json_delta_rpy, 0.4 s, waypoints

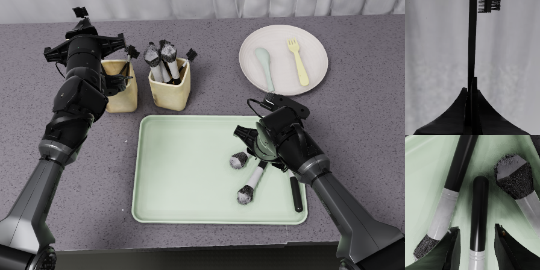R 395 -128 52, 25 -3 -97, -47 -88 -10, 30. L 573 236 250, 95 16 -26, -18 98 -6, 4. Camera 8 -2 857, 47 1 -88, 1 -100 -1

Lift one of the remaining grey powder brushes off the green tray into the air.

{"right": {"position": {"x": 4.1, "y": -1.0, "z": -31.3}, "rotation": {"roll": 0.1, "pitch": -0.2, "yaw": -0.1}, "grip": 0.29}, "left": {"position": {"x": 6.9, "y": -4.9, "z": -78.9}, "rotation": {"roll": 1.0, "pitch": 6.3, "yaw": -0.3}, "grip": 0.00}}
